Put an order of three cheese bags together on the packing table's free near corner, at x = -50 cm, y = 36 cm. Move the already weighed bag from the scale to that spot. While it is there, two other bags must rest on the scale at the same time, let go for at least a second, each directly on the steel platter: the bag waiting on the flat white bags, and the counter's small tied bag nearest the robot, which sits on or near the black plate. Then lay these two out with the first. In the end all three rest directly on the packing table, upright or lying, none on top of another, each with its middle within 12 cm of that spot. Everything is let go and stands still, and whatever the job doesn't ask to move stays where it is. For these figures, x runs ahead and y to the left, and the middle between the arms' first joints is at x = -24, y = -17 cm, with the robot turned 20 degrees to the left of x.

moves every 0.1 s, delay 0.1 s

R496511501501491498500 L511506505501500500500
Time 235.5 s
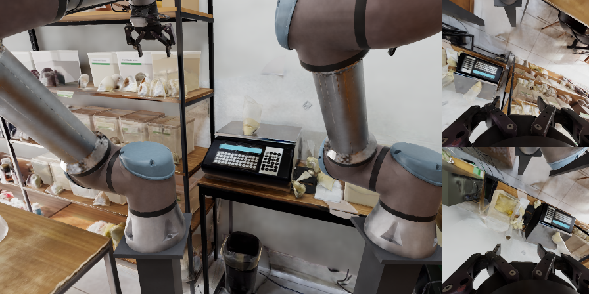C522 R625512476501587549400501500088 L444513481501587548400500502087

R492523502502482496500 L522512510502499500500
R486538503504469494500 L543523519504499500500
R482549504506460492500 L560532527506498500500
R479556505507454491500 L575540533507498500500
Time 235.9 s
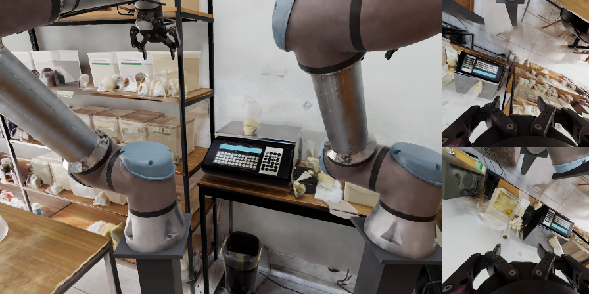C522 R623516476497587550401504487088 L449516484500587550400500501087

R478560505507451491500 L586546538508497500500
R477562505508449490500 L592550540509497500500
R476563505508449490500 L595553542509497500500
R476564505508448490500 L595556543510497500500
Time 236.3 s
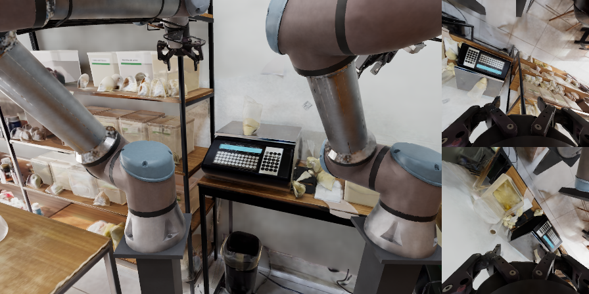C522 R618530477483585551414513450088 L468526493499584555400499499087

R476565505508448490500 L594558543510497500500
R476565505507448490500 L592561544510497500500
R476565504507448490500 L591563544510497500500
R476565504507448490495 L589566545509497500500
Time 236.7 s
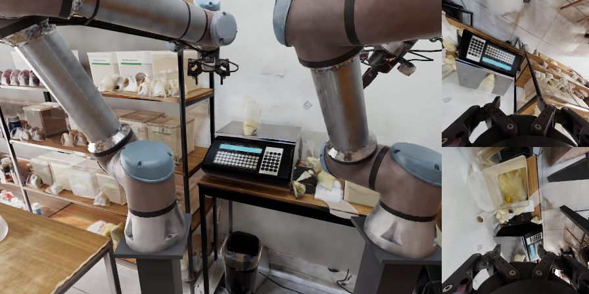C522 R613546478469584546444523420088 L490540504497579561400499497087

R476565503507448490495 L587568545509497500500
R476565503507447490494 L584570546509497500500
R476566503507447490490 L582572546509497500500
R476566503507447490500 L576568544509497500500
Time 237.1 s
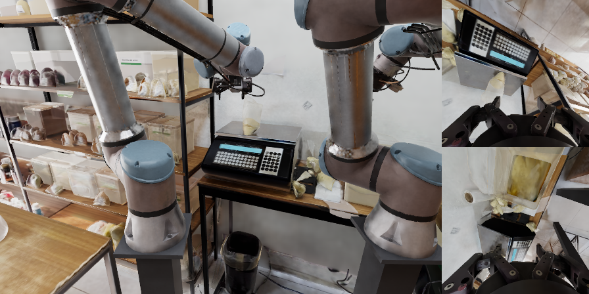C522 R607561479459584535485531406083 L511556516495574567400499494087

R476566503507447490500 L571564541509497500500
R477566503507448490500 L559555535507497500500
R477566503507448490500 L549546529506498499500
R477567503507448490500 L534532520504498499500
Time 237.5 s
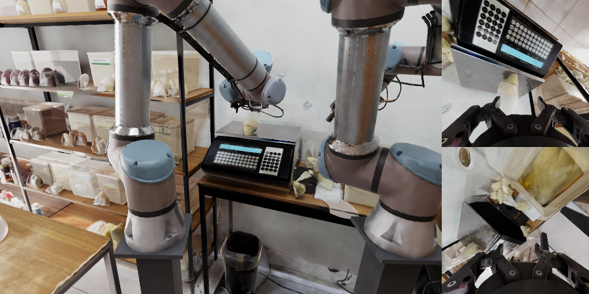C522 R602577480454586520529536411078 L528571526493569572400499492087

R476567502507447490500 L521520513
R475568502507450491500 L512511507
R475569501506452491500 L506505504
R473571501505464494500 L503502502
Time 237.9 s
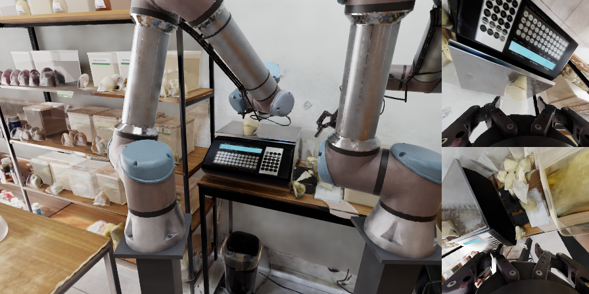C522 R596593481456589506566537434078 L534578530493567574400500490087

R471572500503476496500 L502501501
R473565500502486498500
R475558499501493499500
R482541499500497499500
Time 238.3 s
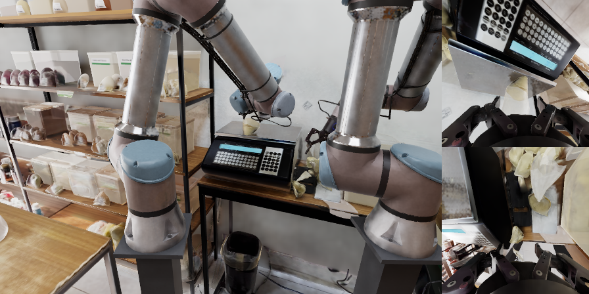C522 R590610481459591498581536453078 L535578530493567574400500490087

R488526499
R493515499
R497507499
R499504499
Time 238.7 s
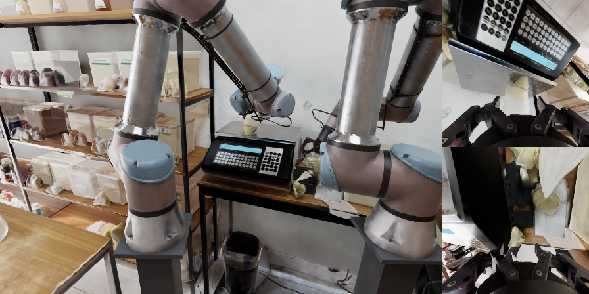C522 R586617481459591498582535455078 L535578530493567574400500490087

R499502499
hold
hold
hold
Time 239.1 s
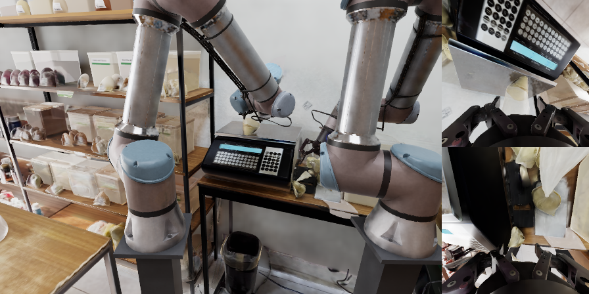C522 R586618481460591497582535455078 L535578530493567574400500490087

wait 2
R500500500497512500500 L500508507
R499500499494525500500 L501516515500498500500
R499501498491537500500 L500526526
R499501498489545500500 L500534534
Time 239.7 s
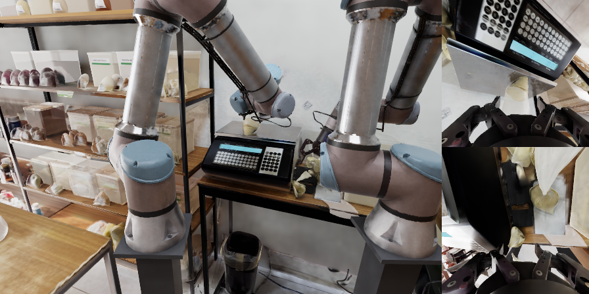C522 R586618480460592498578534447078 L535579531493567574401500490087

R498501498487549500505 L499535536
R498501498487551500505 L498535536
R498501498486552500506 L498530532
R498501498487552500506 L498526528
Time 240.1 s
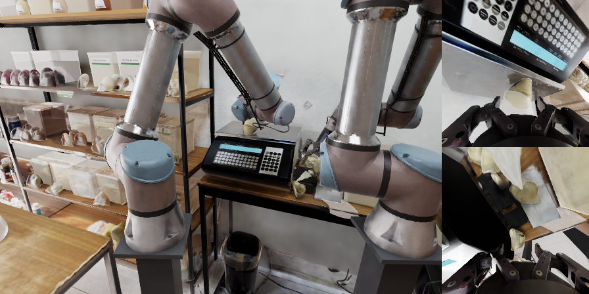C522 R585619480461592505551526418080 L535587539492567574401500489087

R498501497487552500500 L498522525
R498501497487552500500 L498520522
R498501497486552500500 L498515516
R498501497486552500500 L499510510
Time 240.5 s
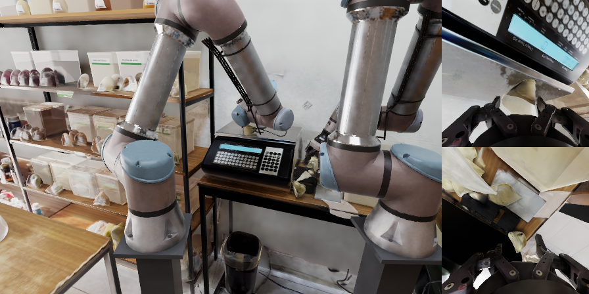C522 R585619479465593511512516402083 L534592545492567574401500489087

R499501497486552500500 L499506506500499500460
R499501496487552500500 L500504504500499500460
R499501497490540500500 L500502503500499500460
R499501498493527500500 L500502502
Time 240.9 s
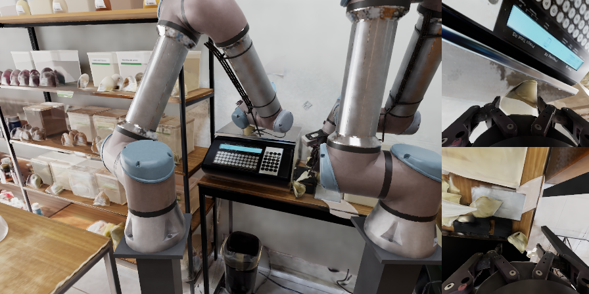C522 R584620478470594514469504405083 L534594547492567574401500488082

R500500499496516500500 L500502501500500501460
R500500500498508500500 L500502500500500501460
R500499500500504500500 L500502500500500501460
L500501500500500500460
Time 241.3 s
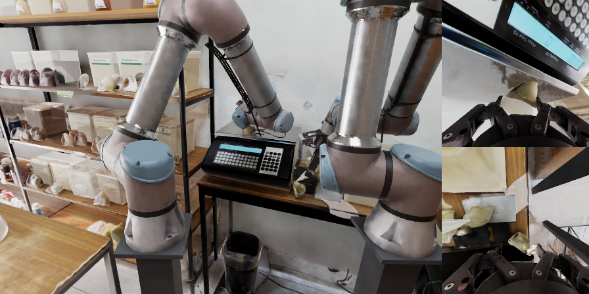C522 R584620477473595514453500412083 L534594548491567574401500488076

hold
hold
hold
hold
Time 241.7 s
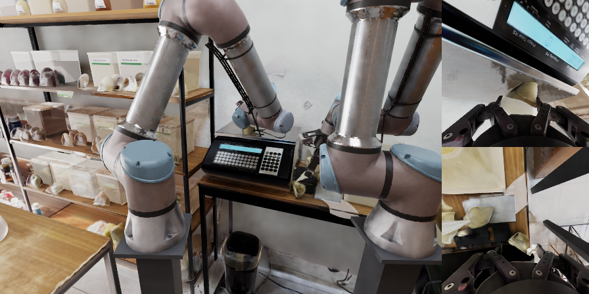C522 R584620477473595515451500413083 L534595548491567574401500488076

hold
hold
R496510502500500501500 L498487497
R492520504501501502500 L497473494
R487532506501503503500 L491456484500499500490
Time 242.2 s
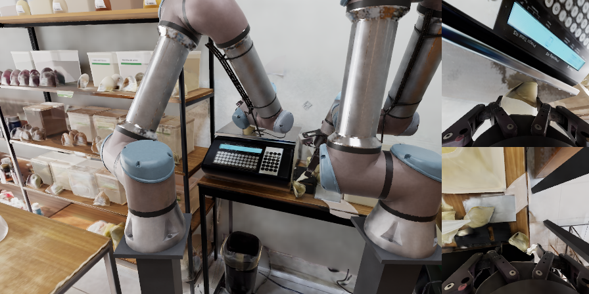C522 R584620478473595516452501412083 L534594547491567574401500488076

R483541507502504505500 L485441475500497500490
R481544508504503507500 L470441457500486500490
R481544508505502509500 L457445441500474500490
R483539507505501509500 L443457427501463500490
